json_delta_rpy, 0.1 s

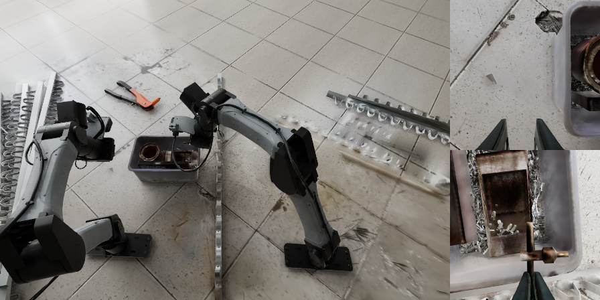R 315 92 142, 14 33 -93, 99 -3 13, 4. L 237 361 166, 42 2 -91, 6 -100 0, 22. Camera -171 -26 828, 56 2 -83, 6 -100 1

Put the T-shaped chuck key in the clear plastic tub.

{"right": {"position": {"x": -0.4, "y": 10.8, "z": -3.5}, "rotation": {"roll": 1.8, "pitch": 1.0, "yaw": -1.8}, "grip": 0.00}}
